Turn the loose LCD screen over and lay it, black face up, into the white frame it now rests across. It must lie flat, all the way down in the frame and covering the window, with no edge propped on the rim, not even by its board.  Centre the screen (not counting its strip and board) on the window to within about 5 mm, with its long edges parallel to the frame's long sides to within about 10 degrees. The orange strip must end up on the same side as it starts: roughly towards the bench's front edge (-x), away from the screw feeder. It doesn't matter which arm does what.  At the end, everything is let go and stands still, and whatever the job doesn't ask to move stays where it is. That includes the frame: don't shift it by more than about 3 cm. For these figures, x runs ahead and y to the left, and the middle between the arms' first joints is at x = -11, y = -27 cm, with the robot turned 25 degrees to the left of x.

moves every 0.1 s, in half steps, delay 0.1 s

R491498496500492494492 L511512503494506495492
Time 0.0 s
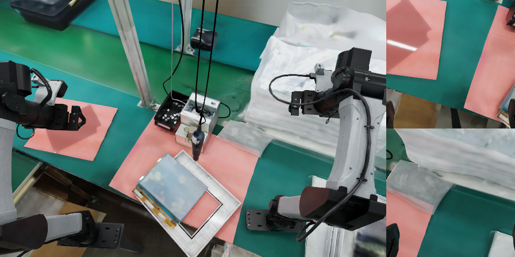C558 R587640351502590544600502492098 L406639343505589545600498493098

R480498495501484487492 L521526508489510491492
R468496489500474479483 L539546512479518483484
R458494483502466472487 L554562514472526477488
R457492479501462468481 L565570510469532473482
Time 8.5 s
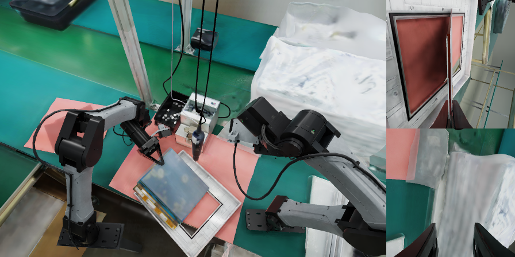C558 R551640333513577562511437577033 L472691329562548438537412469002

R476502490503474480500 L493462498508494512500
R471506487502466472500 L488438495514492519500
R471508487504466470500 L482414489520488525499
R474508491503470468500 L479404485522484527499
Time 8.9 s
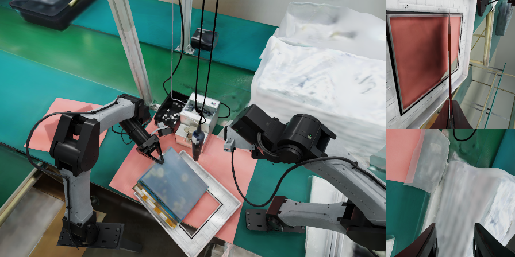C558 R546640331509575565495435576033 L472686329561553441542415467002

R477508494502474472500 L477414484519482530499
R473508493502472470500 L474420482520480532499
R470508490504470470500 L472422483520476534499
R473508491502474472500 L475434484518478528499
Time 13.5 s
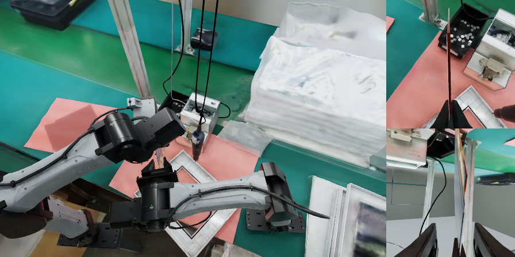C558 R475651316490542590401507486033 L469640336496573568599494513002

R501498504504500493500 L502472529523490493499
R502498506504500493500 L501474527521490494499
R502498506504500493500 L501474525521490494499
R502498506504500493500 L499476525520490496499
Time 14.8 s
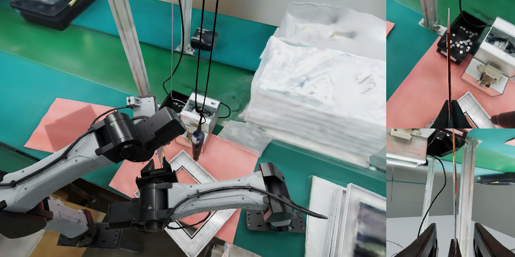C558 R475651316490542590401508486033 L469639337495571571599492514002

L499482517514494498499
L499482517513494496499
L499484517513494496499
L499484517513494496499
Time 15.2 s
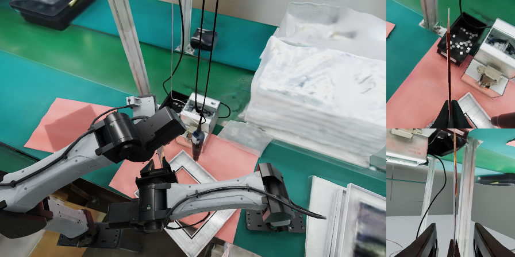C558 R475651316491541591402510485033 L469639337495570571599492514002

L499484517514494498499
L498484515514494498499
L496484516514494498499
R496506516 L495488510508496500499
R495512533 L495492504505498503499
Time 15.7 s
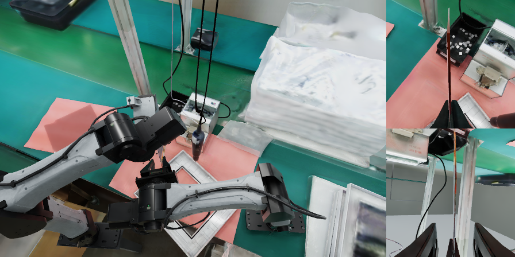C558 R475651316491541591402511485033 L470639338495570571599492514002

R492516544499500502491 L495492504505498503499
R491518546497500503491 L495492506507498502499
R490506536496498507481 L498490507506498500499
R489498526496496509486 L500488508506498500499
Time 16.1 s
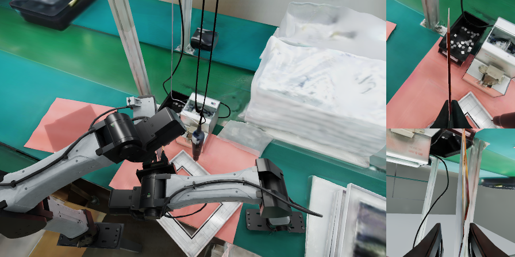C558 R474655324494541591402515488021 L469639337494570571599493514002

R493496510495496510482 L500488508508498498499
R496494501495496510489 L500488508508498498499
R501492498496496507500 L498490509506498500499
R503492497497496503500 L500490508508498498499
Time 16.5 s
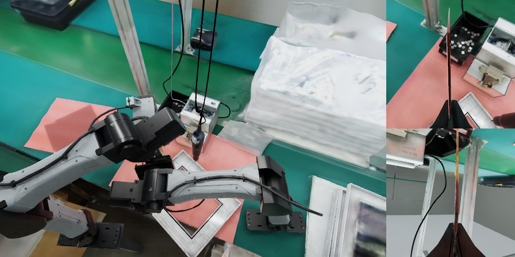C558 R472655326493541591401511487003 L469639337494570571599493515002

R503492497 L500490508508498498499
R503492497 L500490508508498498514
R504492499 L502490508508498498513
R503492497 L504488507508498498509
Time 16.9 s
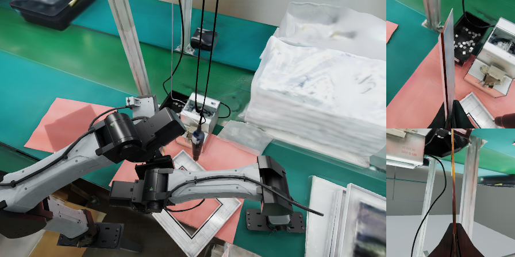C558 R472656326493541591402512487002 L469639337494570571599493515014

R503490497 L502490506506498498500
R504490499498498507499 L500492506
R504490499498498507499 L500492506
R504490499498498507499 L501488502506498500518
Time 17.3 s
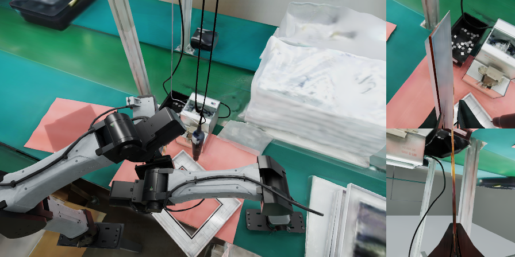C558 R472656326493542591402513486002 L469639337494570571599493515014

R506490498498500507499 L501484498506498500518
R503488497498500507499 L500472485506498500510
R504486499498500509499 L497462476
R504486493498502513499 L496458472504496501500
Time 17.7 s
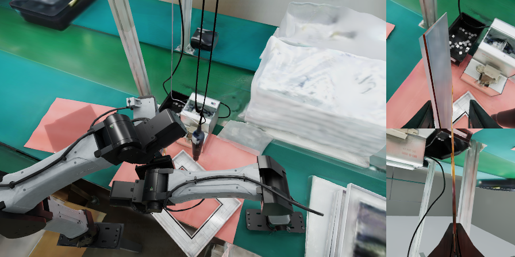C558 R473656326493542590402514486002 L470636335497569572599491513032

R506486486497502518499 L492464471503494503500
R508486471495504526499 L465468473499502504500
R511488459494506535499 L440470474498512507500
R514490440492508544499 L418470469495524506500
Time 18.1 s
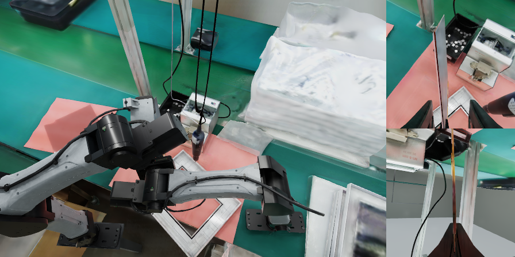C558 R473656324492543590401508487002 L469631330499569572599491511032

R515494429488510551499 L408470462492536502500
R518496424487514556499 L416484462491542505500
R520498425485516556499 L438500464491548505500
R521500427485516556499 L464520469492552507500
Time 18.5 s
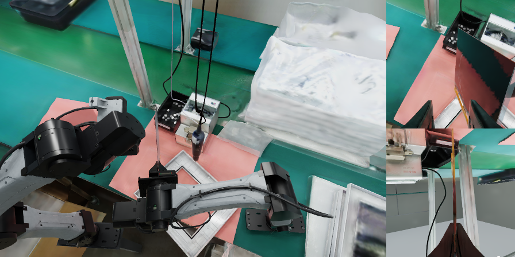C558 R474657314486545588401489490002 L455627325508571570599490498032

R523502429483516557499 L480528473493554506500
R526504430484518559499 L493532477497556503500
R526504432482518559499 L502532479500558500500
R527508434482518559499 L512534484502558499488
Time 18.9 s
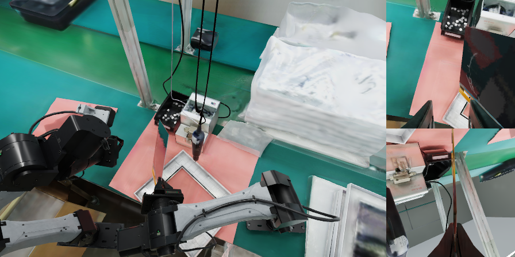C558 R476660301479546586407463497002 L446633320521576562597494475032

R529508435481518557499 L521536486506560498488
R530510437481518557499 L530538489508560498484
R530512439481520557499 L533540492510560497490
R534518444481520557499 L534538494512560497484
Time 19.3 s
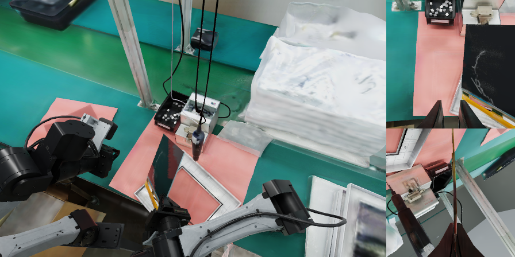C558 R479663290473547584419442506002 L446643318533578554588495453011

R537520448479520556499 L534538496513560494489
R540528451478520554499 L534538494513562494500
R541528453478520554499 L534538494514562492500
R542532457478522554499 L534538494516562491500
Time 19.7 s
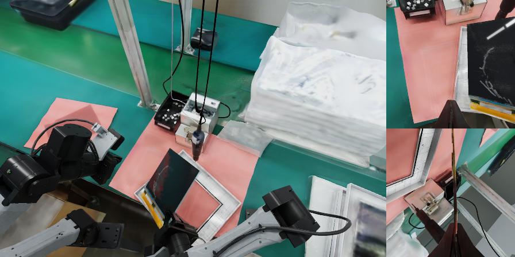C558 R483668283469547583432428515002 L446652317542579546577496437000

R545536460476522555499 L533540492518562489500
R543538469478522548499 L533540491517562487500
R541540476479520543499 L532542489518562484500
R530530483481518537499 L532542487520562482500
